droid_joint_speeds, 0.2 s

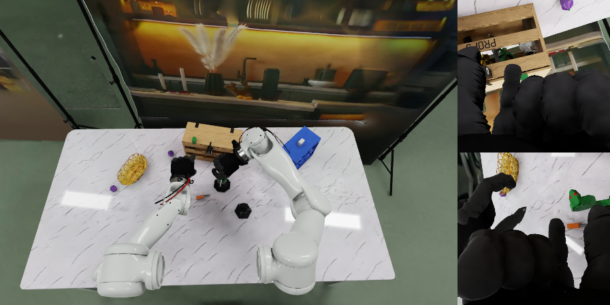R joints -41 -63 40 -76 -162 -25 -85, 457 -24 183, 33 18 -93, 52 -85 2, 33, tips -4 -123 194, 0 -178 195, 10 -130 121, 20 -128 110, 29 -125 98. L joints 88 -62 -55 -117 91 31 -28, 469 95 177, 31 -28 -91, 93 29 23, 33, tips -45 134 183, -41 186 184, -16 137 116, -2 136 108, 9 134 100. Camera -108 -41 1298, 50 -2 -87, -4 -100 0

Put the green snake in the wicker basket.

[-0.41, 0.50, 0.27, -0.62, 0.78, -0.38, 0.76, 0.60, 0.000, 0.000, 0.000, 0.000, 0.000, 0.000, 0.000, 0.000, 0.000, 0.000, 0.000, 0.000, 0.000, 0.000, 0.000, -0.21, 0.46, -0.08, 0.01, -0.63, -0.98, 0.35, 0.64, 0.000, 0.000, 0.000, 0.000, 0.000, 0.000, 0.000, 0.000, 0.000, 0.000, 0.000, 0.000, 0.000, 0.000, 0.000]
